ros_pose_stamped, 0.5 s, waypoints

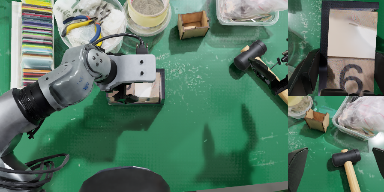R 309 -269 152, 72 35 -60, 40 -92 -5, 82. L 279 -8 69, -5 -50 -87, -100 6 3, 60. Camera 130 -7 746, 18 -3 -98, -5 -100 2
right_pose: {position: {x: 0.3089, y: -0.2691, z: 0.1517}, orientation: {x: -0.878, y: -0.172, z: -0.432, w: 0.113}}
right_gripper: {position: 0.0818}
left_pose: {position: {x: 0.2786, y: -0.0081, z: 0.0693}, orientation: {x: 0.666, y: -0.700, z: 0.167, w: 0.197}}
left_gripper: {position: 0.0604}

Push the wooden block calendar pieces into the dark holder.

right_pose: {position: {x: 0.3089, y: -0.2691, z: 0.1517}, orientation: {x: -0.878, y: -0.172, z: -0.432, w: 0.112}}
left_pose: {position: {x: 0.2798, y: -0.0082, z: 0.0681}, orientation: {x: 0.665, y: -0.701, z: 0.171, w: 0.192}}
left_gripper: {position: 0.0737}
